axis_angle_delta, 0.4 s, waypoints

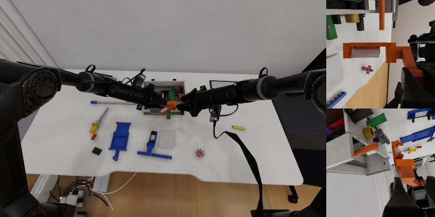R 367 -62 191, 20 78 -59, -92 36 16, 38. L 363 10 194, -3 -91 -41, 0 -41 91, 14. Camera 22 -2 684, 54 2 -84, 3 -100 0

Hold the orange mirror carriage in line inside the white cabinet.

right position: 0.1 0.6 -0.3; rotation: -0.31 -0.95 -0.04 0.1; gripper: 3.8
left rotation: -0.14 -0.77 -0.62 0.1; gripper: 0.0
